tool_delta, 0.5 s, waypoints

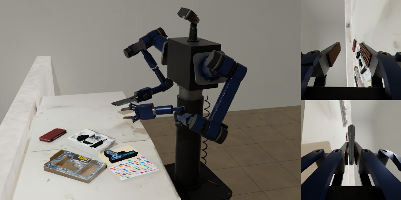R -131 763 2104, -69 3 -72, -7 -100 3, 10. L -151 712 1723, -94 20 27, 20 98 -1, 45. Base. Head -8 55. Camera 853, 0 34 94, 100 0 0

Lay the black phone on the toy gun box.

R579515680506566511490 L500500500500500500501 B500500500
